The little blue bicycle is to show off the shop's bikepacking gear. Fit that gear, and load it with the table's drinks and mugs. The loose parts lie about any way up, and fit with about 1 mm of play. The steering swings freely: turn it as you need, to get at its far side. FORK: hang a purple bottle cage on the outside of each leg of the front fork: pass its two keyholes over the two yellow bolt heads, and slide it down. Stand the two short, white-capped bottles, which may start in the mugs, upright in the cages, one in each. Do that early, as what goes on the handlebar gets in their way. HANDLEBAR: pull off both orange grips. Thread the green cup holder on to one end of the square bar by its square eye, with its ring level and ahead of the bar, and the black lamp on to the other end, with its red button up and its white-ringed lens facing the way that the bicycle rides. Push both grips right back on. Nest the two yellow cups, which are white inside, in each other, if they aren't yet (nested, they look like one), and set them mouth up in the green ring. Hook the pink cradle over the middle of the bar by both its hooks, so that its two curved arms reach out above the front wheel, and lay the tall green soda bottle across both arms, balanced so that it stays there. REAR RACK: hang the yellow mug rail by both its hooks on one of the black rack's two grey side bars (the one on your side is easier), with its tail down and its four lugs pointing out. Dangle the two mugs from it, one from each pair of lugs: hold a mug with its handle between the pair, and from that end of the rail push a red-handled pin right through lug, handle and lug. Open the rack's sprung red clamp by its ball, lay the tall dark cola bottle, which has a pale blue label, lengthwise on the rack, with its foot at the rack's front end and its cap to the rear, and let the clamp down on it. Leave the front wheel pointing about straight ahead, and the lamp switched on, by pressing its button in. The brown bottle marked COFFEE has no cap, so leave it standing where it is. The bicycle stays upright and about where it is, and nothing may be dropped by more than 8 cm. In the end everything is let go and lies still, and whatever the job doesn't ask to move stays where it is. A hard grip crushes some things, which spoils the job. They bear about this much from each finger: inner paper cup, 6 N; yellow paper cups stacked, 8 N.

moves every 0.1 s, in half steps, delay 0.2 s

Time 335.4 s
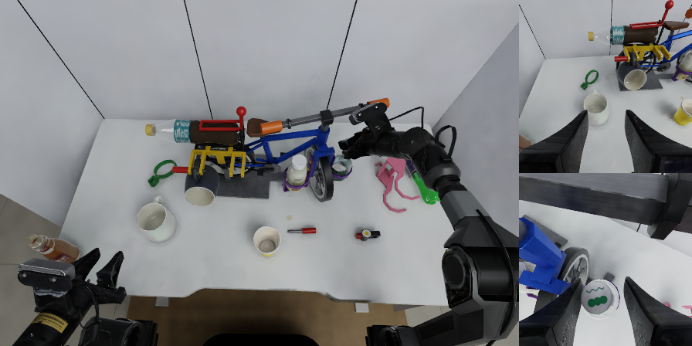C561 R558659365464572559588504548045 L427640286513548587599500485040

R511474470
R519456456
R528444449
R522462460
R512484474
R504498485
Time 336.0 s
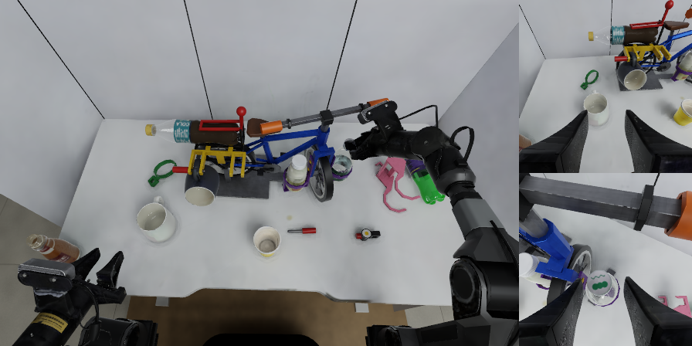C561 R561652360463572559587506548045 L427640286513548587599500485040

R504500487
R504500489
R504500489
R503500491
R501498496
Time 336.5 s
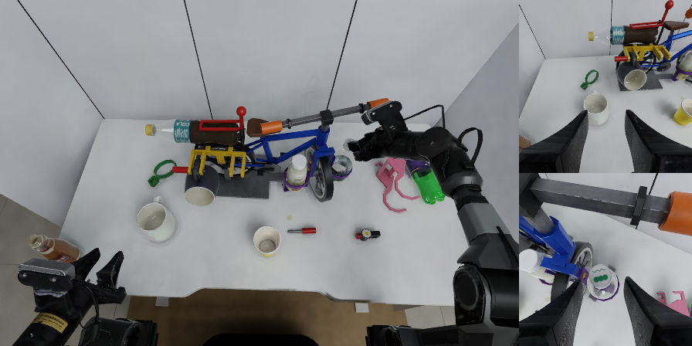C561 R561651358463572558587506548045 L427640286513548587599500485040

hold
hold
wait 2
R502490502501506504500
R505480503497512509500
R509466505496520513500
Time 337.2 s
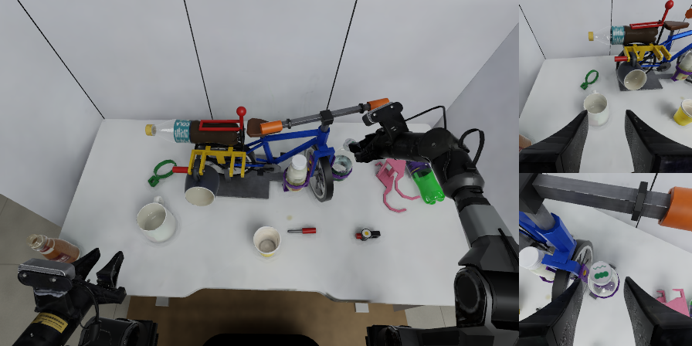C561 R562651357463572558588506548045 L427640286513548587599500485040

R511454508495526517500
R516448510495532521494
R518450509494534523494
R520456511492536524500
R520458511492538524500
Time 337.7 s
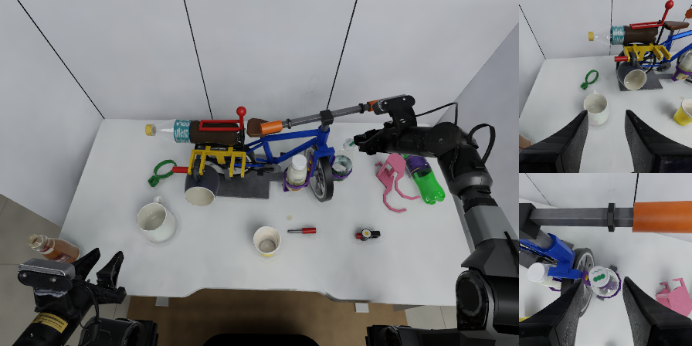C561 R564644358466571561593519530040 L427640286513548587599500485040

R520462511492538526500
R520466509492538526500
R520468509492538526500
R518468509492536526500
R518470509494536525500
